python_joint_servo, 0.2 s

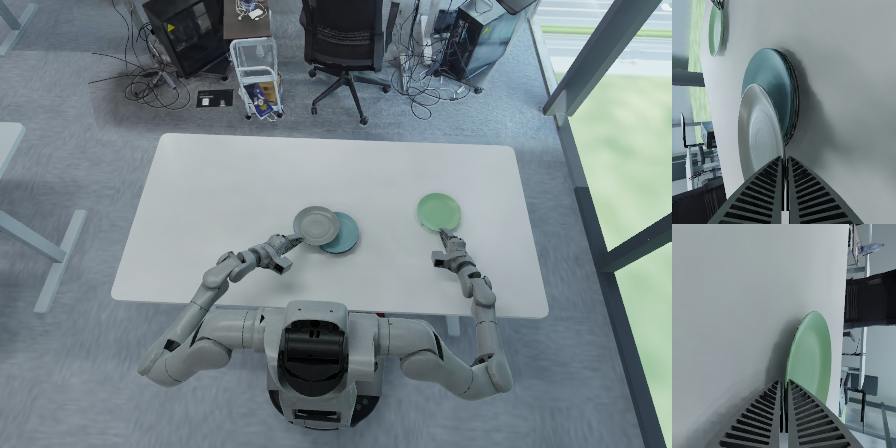R joints -99 -49 10 -91 -43 14 9, 538 -451 23, 86 13 -49, 49 7 87, 4. L joints 99 44 0 -126 51 -16 -35, 449 114 72, 61 -53 -59, -46 37 -81, 3. Camera -178 -42 1416, 46 1 -89, 5 -100 1
right.servo_j([-1.725, -0.859, 0.182, -1.590, -0.752, 0.243, 0.149])
right.gripper.move(0.004)
left.servo_j([1.721, 0.774, -0.004, -2.202, 0.894, -0.281, -0.616])
left.gripper.move(0.003)

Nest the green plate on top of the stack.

right.servo_j([-1.729, -0.858, 0.183, -1.595, -0.757, 0.236, 0.149])
right.gripper.move(0.000)
left.servo_j([1.588, 0.755, 0.140, -2.200, 0.930, -0.281, -0.670])
left.gripper.move(0.000)
